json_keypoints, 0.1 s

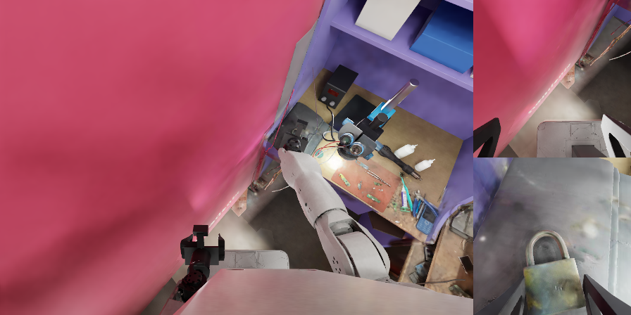R 648 -206 51, 66 -31 -69, -40 -92 2, 49. L 214 162 161, 65 0 -76, 0 -100 0, 89. Base. Camera 162 60 992, 38 0 -92, 1 -100 0
{"right": {"points": [568.4, -169.1, 133.1, 661.5, -173.9, 50.0, 633.8, -237.5, 51.6]}, "left": {"points": [136.1, 162.7, 252.1, 213.4, 107.9, 160.5, 213.9, 216.9, 160.6]}, "base": [0.0, 0.0, 0.000]}

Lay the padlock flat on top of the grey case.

{"right": {"points": [569.5, -167.8, 133.0, 660.8, -176.6, 50.2, 637.4, -231.0, 51.4]}, "left": {"points": [136.1, 162.6, 252.2, 213.5, 107.6, 160.7, 214.0, 216.7, 160.7]}}
